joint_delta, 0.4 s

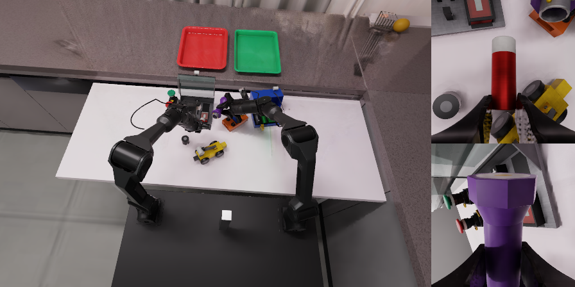R joints 19 127 -88 77 44 -8, 452 27 118, 26 81 -52, -30 -45 -84, 30. L joints -23 94 -62 -14 40 -2, 332 122 132, 29 -25 -92, -23 -95 19, 21. Camera -179 37 995, 46 0 -89, 5 -100 2

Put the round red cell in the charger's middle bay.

R500500500500500500470 L521598402632522375479
